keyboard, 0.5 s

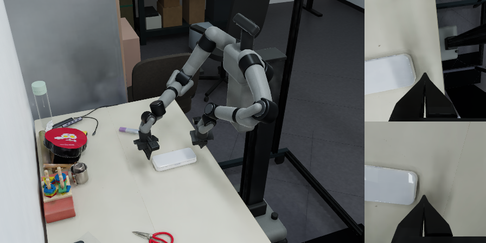R -157 1198 1456, 10 97 -24, -88 -2 -48, 0. L 90 1192 1534, -1 96 27, 98 -4 19, 0. Camera 1254, 0 56 83, 100 0 0

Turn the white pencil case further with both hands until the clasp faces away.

R> d13 f34 w10 L> a24 f35 s8
